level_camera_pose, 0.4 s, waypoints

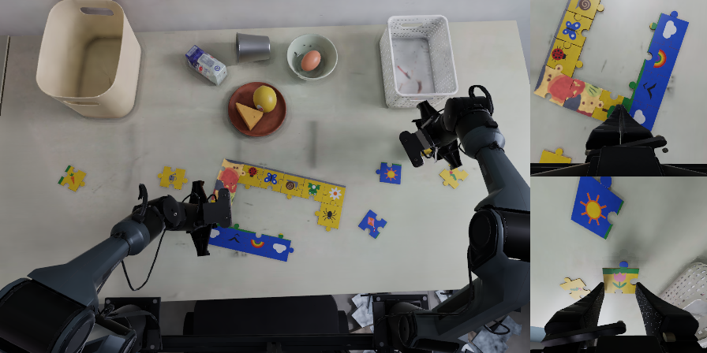R 398 791 254, 16 98 7, -38 0 92, 50. L -113 820 72, 35 94 5, 11 1 -99, 0. Camera 834, 0 98 21, 100 0 0
R599698313516598507462500592050 L472705268535594505511501401000

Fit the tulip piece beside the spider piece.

R569698287514598511439500579048 L471706267533594503510500400000
